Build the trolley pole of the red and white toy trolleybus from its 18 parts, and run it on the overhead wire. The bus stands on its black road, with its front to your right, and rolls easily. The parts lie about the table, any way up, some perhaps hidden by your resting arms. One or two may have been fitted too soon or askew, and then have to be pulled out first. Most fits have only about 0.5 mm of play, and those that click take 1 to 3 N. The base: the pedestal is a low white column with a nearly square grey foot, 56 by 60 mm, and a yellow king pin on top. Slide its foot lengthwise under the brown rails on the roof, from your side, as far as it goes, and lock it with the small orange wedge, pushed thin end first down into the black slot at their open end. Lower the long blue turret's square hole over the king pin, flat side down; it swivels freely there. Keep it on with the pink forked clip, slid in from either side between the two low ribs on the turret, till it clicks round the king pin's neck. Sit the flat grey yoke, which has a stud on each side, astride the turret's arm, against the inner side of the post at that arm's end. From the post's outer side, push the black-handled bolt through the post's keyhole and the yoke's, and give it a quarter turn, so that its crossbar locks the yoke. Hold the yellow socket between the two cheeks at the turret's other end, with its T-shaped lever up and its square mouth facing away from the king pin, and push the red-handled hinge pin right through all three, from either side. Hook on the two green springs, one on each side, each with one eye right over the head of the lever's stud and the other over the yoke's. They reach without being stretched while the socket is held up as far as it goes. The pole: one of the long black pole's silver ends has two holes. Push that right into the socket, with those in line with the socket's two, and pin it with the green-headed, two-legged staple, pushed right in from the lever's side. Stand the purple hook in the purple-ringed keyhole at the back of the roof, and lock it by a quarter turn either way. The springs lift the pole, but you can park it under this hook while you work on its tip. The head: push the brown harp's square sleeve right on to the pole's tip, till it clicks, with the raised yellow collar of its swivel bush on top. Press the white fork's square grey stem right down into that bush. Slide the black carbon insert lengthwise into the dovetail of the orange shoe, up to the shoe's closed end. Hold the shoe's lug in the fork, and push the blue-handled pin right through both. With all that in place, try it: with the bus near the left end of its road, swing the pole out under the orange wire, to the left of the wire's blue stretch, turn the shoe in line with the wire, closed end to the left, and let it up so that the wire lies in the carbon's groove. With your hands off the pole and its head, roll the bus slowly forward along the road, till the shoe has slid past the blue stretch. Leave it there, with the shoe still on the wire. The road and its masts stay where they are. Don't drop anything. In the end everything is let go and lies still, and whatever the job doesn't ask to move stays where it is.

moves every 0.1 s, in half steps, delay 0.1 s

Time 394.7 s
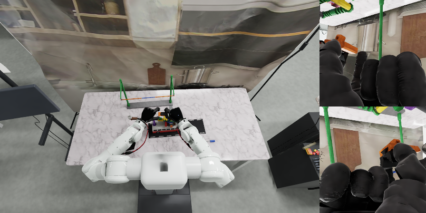C559 R501780407419555518500532405019e586782299 L487781407580556521499465594036e392770305

L511506503
L511506503499502499500
L510506501
L504502501500502500463
L503500500500500500463
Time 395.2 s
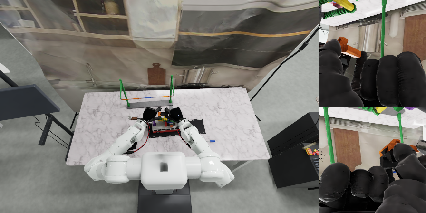C559 R501780407419555519500532405019e586782299 L489783408581556520500466594030e394771306

L500500500500500500480
L500500500500500500480
L500500500500500500480
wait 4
R496500502
R494498500
R490498499
R487498499
R490498499
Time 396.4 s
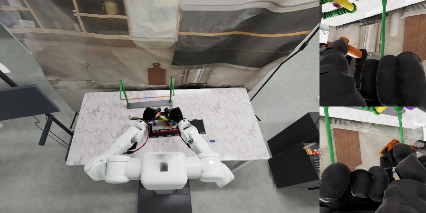C559 R500780407419555519500532405019e585782300 L490783408580556520500466594024e394771306

R493498499
R493498499
R494498500
R496500499
R496500499
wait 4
R496500499
R494500497
R494500497
R496500496
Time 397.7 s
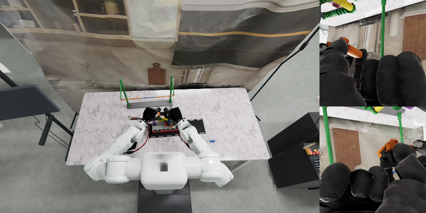C559 R499780407419555519500532405019e585783300 L489783408580556520500466594024e394771306

R497500497
R497500497
R496500496
R497500497
R497498497
R497500497
R497500497
R497500497
R497500497
R497500497
R497500497
R497500497500500500519
R497500497500500500519
R497498497499498501512
hold
R506502503
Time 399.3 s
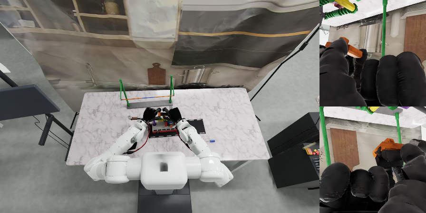C559 R498780406418554518500532405032e585783300 L490783407581556520501466594024e394771306

R503502503
R503502503
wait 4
R503478497
R504458496
R510450493
R517460491
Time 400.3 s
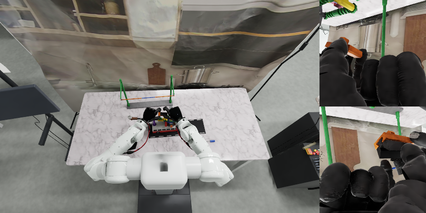C559 R499775406418555518500531405032e586782300 L490783408581556520501466594024e394771306

R529486489499502499500 L475484503496498496490
R541506486496502496500 L449468504491498489490
R541516486494500497500 L439466506493498490490
R545522485494498497500 L439484506493498490490
R555532483494500497500 L438496504491498489490
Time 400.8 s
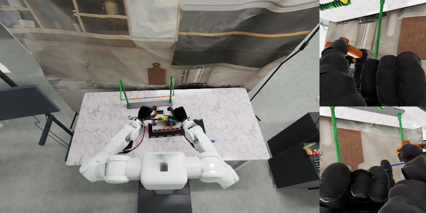C559 R508774403419557516500528404032e592779297 L481777408585550518497471596024e389767304

R558538483493500496500 L434506506491496489490
R559540482493500496500 L431514509491496489490
R560540483493500496500 L429524507488498489490
R560542483491500495500 L428528506488498489490
R560542483491500495505 L428528506488496489490
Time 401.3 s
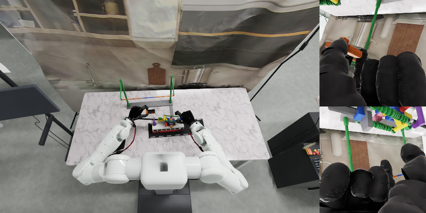C559 R523783399421560512502522403032e600772288 L465779409590541514493481598024e384761298

R562540482493500496505 L428528509488496489490
R560540483493502496500 L429526507488496489490
R560542483493502496500 L428526506488496489490
R562542482493500496500 L428526506488498489490
R562542482491500495500 L428526509488498489490
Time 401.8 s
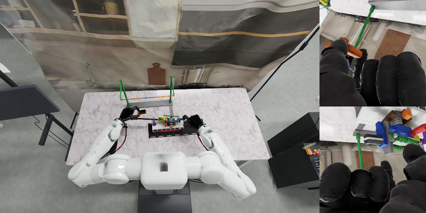C559 R538793395423563509502517401036e605764281 L449784411594530513489492599024e381756295

R560542483490500496500 L428526509488496489490
R560540483491500497500 L428526506488496489490
R562540482493500496500 L429526504488496489490
R562542482493500496500 L428526506490496487490
R562542482493500496500 L429524507490498487490
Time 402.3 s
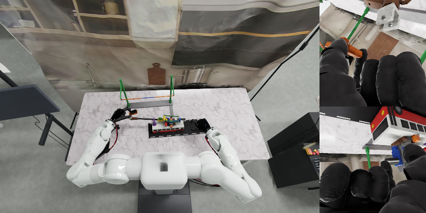C559 R553802391425566504503510401036e608758277 L432789412597520512487503599024e380755295

R560540483491502495500 L431524509490498490490
R560540483490502496505 L446524507491498492490
R559540482491500497505 L459526505493496493490
R562540482493500496500 L469524503494498494490
R562540482493500496500 L483524500
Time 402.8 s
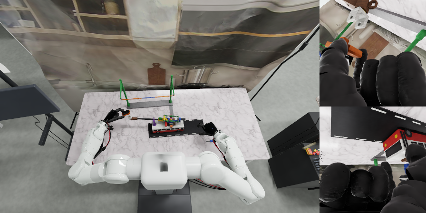C559 R568812387428569499503503400040e610755276 L418795413599512512486512598024e381756298

R562540482493500496500 L496524502
R559540482493500496500 L506526500
R559540482490500496500 L503516500
R560540483490500496500 L500506500
R555538483493500496500
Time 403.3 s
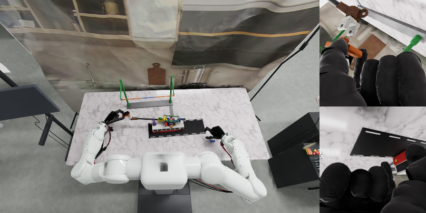C559 R583822383430571495504496400040e612753277 L418799413599511512486513598024e383759299

R534526488
R525520491496500499500
R525520491
R527520490496500499500
R520516491
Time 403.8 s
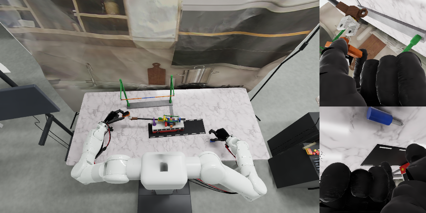C559 R593828380431572492503492400040e612753279 L418799413599511512486513598024e383759299

R514512494
R511512494499498499500
R511512494e507492510
R511510494497500500500e507490510
R510510493
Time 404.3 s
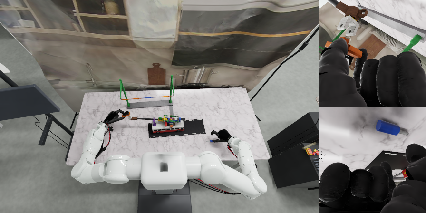C559 R597830379432573491503491400040e613753281 L418800413599511512486513598024e383759299

R508510494
R504506496
R500504497
R497502497
R497502497
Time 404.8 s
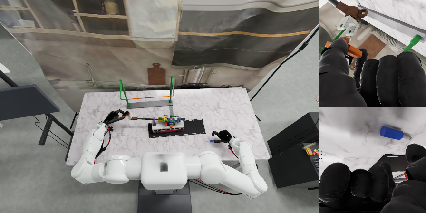C559 R599832379432573491503490401040e613753282 L418800413599511512486513598024e383759299

R497502497
R497502497
R497502497
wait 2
R499518499499500499491
R497530497497500497491
R497532497
R500524500501502499496
R501520501501502499495
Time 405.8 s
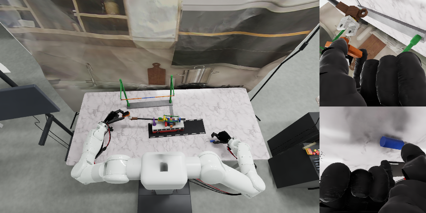C559 R598837378433574489503489401032e612755283 L418800413599511512486513598024e383759299

R501518501
R501514501
R500514500e503500508
R500514500e503500508
R503516500
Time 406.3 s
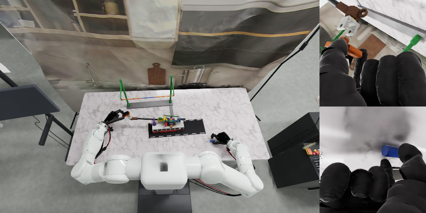C559 R598841378433574490503489401029e611757284 L418800413599511512486513598024e383759299

R501508501500502500472
R500502500500502500472
R500500500500500500490
R500500500500500500490
R501500501500500500490
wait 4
R500486500
R500472500
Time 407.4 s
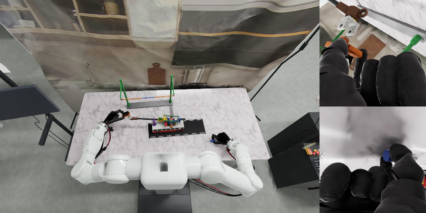C559 R598842378433574490502489401013e612757285 L418800413599511512486513598024e383759299

R501462501
R501462501
R503476500
R501490501
hold
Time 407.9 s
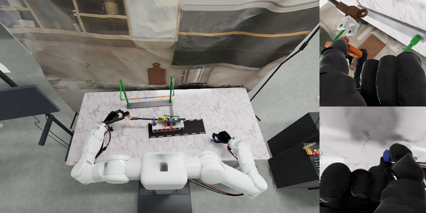C559 R598835378433574490503489401013e614752283 L418800413599511512486513598024e383759299

hold
R503498503
R503498503
hold
R473494496499500510490
R443488490498498520490
R425486486496496524490
R450494488496498516490
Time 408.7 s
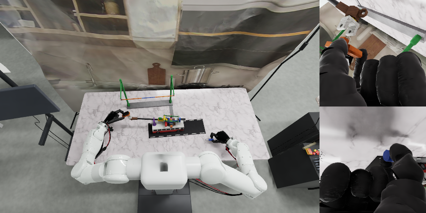C559 R591833377427568489504488401013e613753282 L418800413599511512486513598024e383759299

R452490490499496516490
R439482489499496521490
R426478485498496526490
R453488488497496514490e503496500
R455484490499496516490e506494503
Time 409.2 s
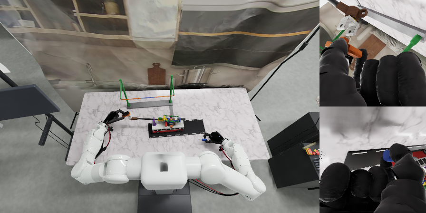C559 R578829375417555487508488401013e612754280 L418800413599511512486513598024e383759299

R443474493499496521490
R432470487499494524490
R456482491500496514490
R457476492500496514490
R446466493499496521490
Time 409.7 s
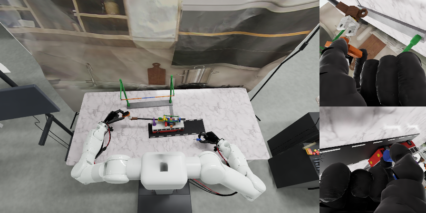C559 R566822374410542484512489401013e612754280 L418800413599511512486513598024e383759299

R435460490501494525490
R457476492502496516490
R460470495502496516490e506494506
R452458495502496521490e506494508
R442452494500494523490
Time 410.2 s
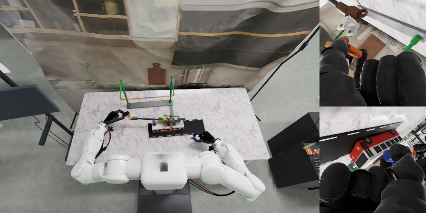C559 R554814373405526482516492402013e612755280 L418800413599511512486513598024e383759299

R462470494500496514490
R465468497503496514490
R456454497503496520490
R448444494505494524490
R466464495502494516490
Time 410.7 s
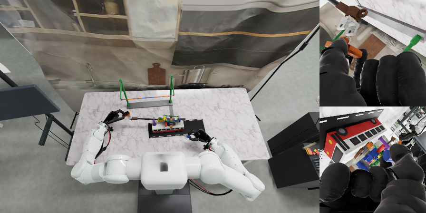C559 R544803372403511479520497402013e612755281 L418800413599511512486513598024e383759299

R469464498502496516490e503500511
R463448498503496520490
R455440495505494524490
R470462496503494514490
R472460498503494514490
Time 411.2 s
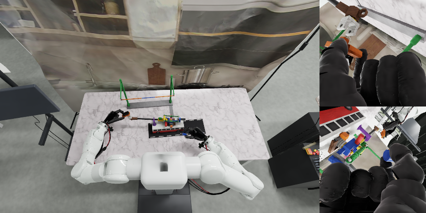C559 R535792372403495476524503403013e611756282 L418800413599511512486513598024e383759299

R467446499503494520490
R462434497505494524490
R473460496503496514490
R476458496503494514490
R473444499503494520490
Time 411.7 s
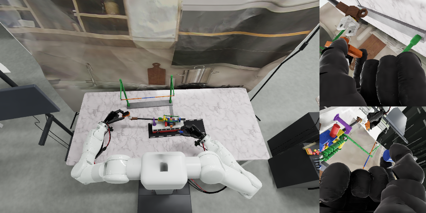C559 R528780371406482472527509404013e610758284 L418800413599511512486513598024e383759299

R466430498505492524490
R477456498503494514490
R480456498503494514490
R476442499500494520490
R470430496503492523490
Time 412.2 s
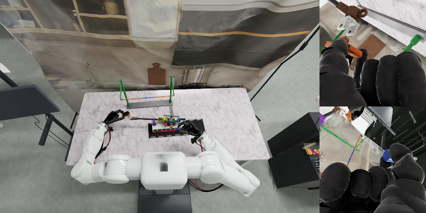C559 R523767372411468467530515406013e609761286 L418800413599511512486513598024e383759299

R480456498503494514490
R482456499500492514490
R477442500499490518490
R473430499502490521490
R483456498500494514490
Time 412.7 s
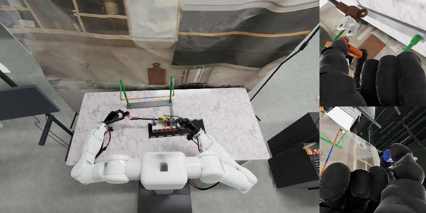C559 R518752372420455461533520408013e608763291 L418800413599511512486513598024e383759299

R482456499499490513490
R477442500496486518490
R475428501498486523490
R470430502495484520490
R469432503492482520490
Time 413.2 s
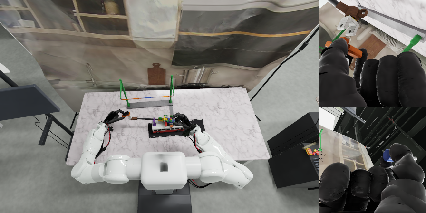C559 R513738373432441456539522411013e605767297 L418800413599511512486513598024e383759299

R473440502493484516490e477524530
R469444506489480514490
R465440511485476516490
R472456506492484511490
R470468508490486507490
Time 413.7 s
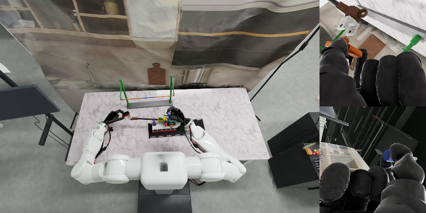C559 R505723375449428453550519416013e600772306 L418800413599511512486513598024e383759299

R468472513485482507490
R468474511486482506490
R480486506492490503490
R483492506493494502490
R480494509492492500490
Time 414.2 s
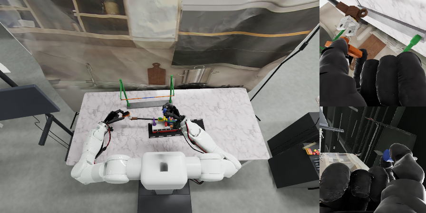C559 R499718378458421456559513420013e596774312 L418800413599511512486513598024e383759299

R480492509493492502490
R483494506493494502490
R485496505493494502490
R486496506494494500490
R486496506494494500490
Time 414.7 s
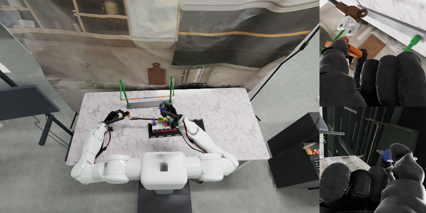C559 R495717379461418459564507423013e593775315 L418800413599511512486513598024e383759299

R487496505494496500490
R492498503
hold
hold
hold
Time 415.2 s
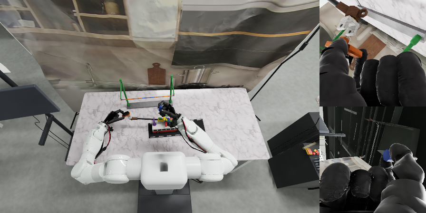C559 R493716380461417461565505425013e592776317 L418800413599511512486513598024e383759299

R472502512486490500490
R448504525473482499490
R437510528470480494490
R437516528470482491490
R462510516483490495490
R465516513483492495490
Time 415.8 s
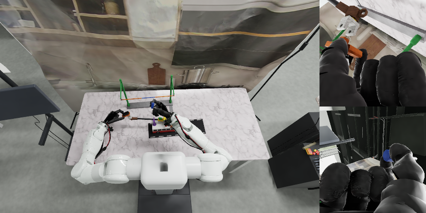C559 R481719386462411475575486435013e585777324 L418800413599511512486513598024e383759299

R451530522474490492490
R461522515480492495490
R464526515481492493490
R454538519476490491490
R461532515480492492490
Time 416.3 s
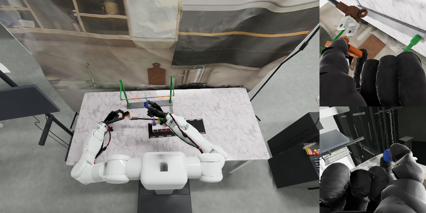C559 R471725391458410490579470446013e580778327 L418800413599511512486513598024e383759299

R463534512480494492490
R458544515476494491490
R462540511480494492490
R465542511480496489490
R462552511476496488490
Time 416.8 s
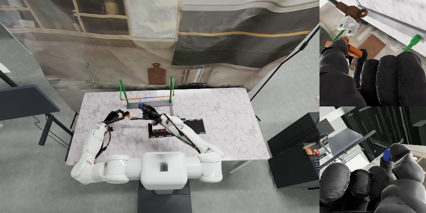C559 R461735394451413505578454458013e574779329 L418800413599511512486513598024e383759299

R466546506479494491490
R466548506479496491490
R463556506477498489490e469512492
R468552502479496491490e470512491
R472554503477498489490
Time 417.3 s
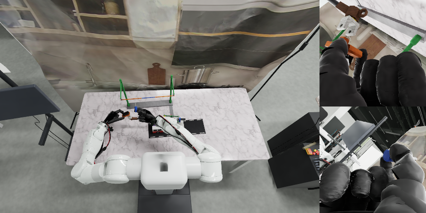C559 R452749396442421520574439472013e569781329 L418800413599511512486513598024e383759299

R472560503476498488490
R472556498479498491490
R473560496479498488490
R473564493477498486490
R476560493479500488490
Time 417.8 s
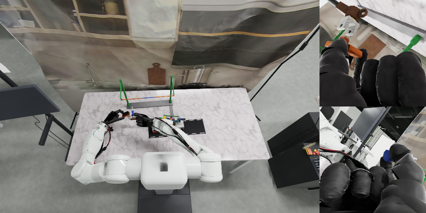C559 R445763396434433534567427487013e563783328 L418800413599511512486513598024e383759299

R476562491477500489490
R476566488476500488490
R480566486479500488490
R481564485479500488490
R481568482477500486490e471510478
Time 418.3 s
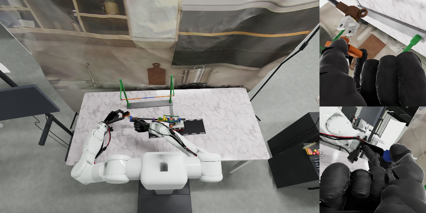C559 R439779394428449546559419503013e558785325 L418800413599511512486513598024e383759299

R483564481479500488490e470510477
R487562482479502488490 L501502499497498497490
R491558483480502486490 L503502497497498494490
R491550483483502489490 L503502494
R494540486487502493490 L503502497497498497490
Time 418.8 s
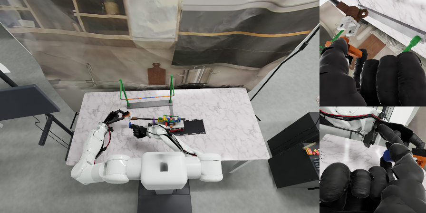C559 R436795389423467554549415518013e552787322 L418800413599509513486514598024e383759299

R494528500493500496490 L504504496494496494490
R493520513 L504502493494496494490
R496508513 L501502496
R499508510
R497508511
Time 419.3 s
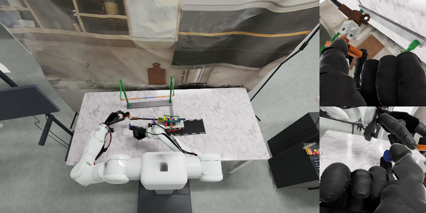C559 R435801390422472556547414522013e550786322 L418801412599507515484518597024e382759297

R497508514
R497508514
R497508514
R497508514
R499506510
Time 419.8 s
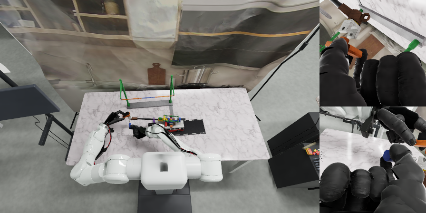C559 R434803392422472556547414522013e549786324 L418800412599507515484518597024e382759297

R500502506
hold
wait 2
R497498506 L501502499504494501490
R497498509503502497490 L500502497507488504490
R499498510 L506508494503492503490
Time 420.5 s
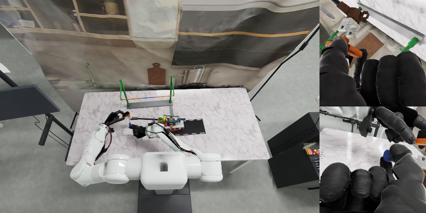C559 R434803394422472556546414521013e548785325 L418800412598508518481515597024e382759297

R499498510503500497490 L507510496
R497500511 L506510500
R497500509503500497490 L506512500
R499500504 L506514500
L506512500
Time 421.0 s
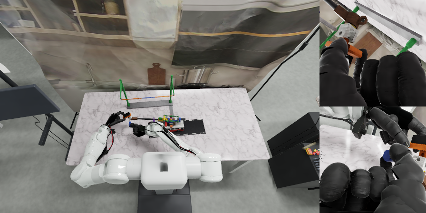C559 R433803396422472555545413519013e547785326 L419803412597509521478515596024e383760295

L504510501
L503510500
L503506500
L501504501
hold
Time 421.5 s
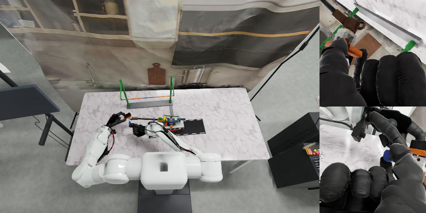C559 R433803396421472555544412519013e547784326 L420804412597508521478515596024e384761295

hold
hold
hold
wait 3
R499500504500502500490
R499502507499504501490 L500500500499500501490
